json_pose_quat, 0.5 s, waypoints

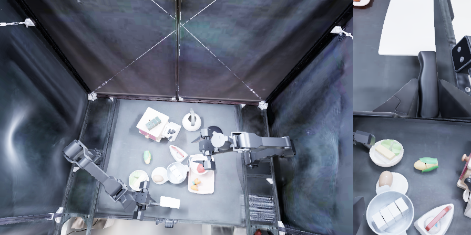R -16 -110 319, -3 78 -62, 100 5 2, 85. L -241 90 102, -18 -76 -62, -98 10 16, 12. Camera -235 -26 1245, 39 0 -92, 2 -100 0
{"right": {"position": [-0.016, -0.110, 0.319], "rotation": [0.311, -0.617, -0.655, -0.305], "gripper": 0.085}, "left": {"position": [-0.241, 0.090, 0.102], "rotation": [0.368, 0.630, -0.642, 0.234], "gripper": 0.012}}

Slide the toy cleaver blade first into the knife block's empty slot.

{"right": {"position": [-0.016, -0.110, 0.320]}, "left": {"position": [-0.181, 0.091, 0.145], "rotation": [0.405, 0.795, -0.437, 0.115], "gripper": 0.000}}
